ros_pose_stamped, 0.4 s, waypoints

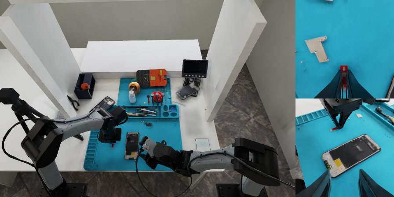R 165 39 74, 41 74 -53, 87 -49 -1, 40. L 236 197 16, -1 4 -100, 0 -100 -4, 8. Camera -117 -12 907, 57 3 -82, 1 -100 -3
right_pose: {position: {x: 0.1647, y: 0.0395, z: 0.0738}, orientation: {x: -0.757, y: -0.438, z: -0.416, w: 0.249}}
right_gripper: {position: 0.0396}
left_pose: {position: {x: 0.2364, y: 0.1971, z: 0.0163}, orientation: {x: -1.000, y: -0.001, z: 0.007, w: 0.019}}
left_gripper: {position: 0.0078}

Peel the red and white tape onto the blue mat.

right_pose: {position: {x: 0.1663, y: 0.0389, z: 0.0739}, orientation: {x: -0.758, y: -0.436, z: -0.417, w: 0.248}}
right_gripper: {position: 0.0403}
left_pose: {position: {x: 0.2384, y: 0.1931, z: 0.0233}, orientation: {x: -1.000, y: 0.000, z: 0.000, w: 0.005}}
left_gripper: {position: 0.0035}
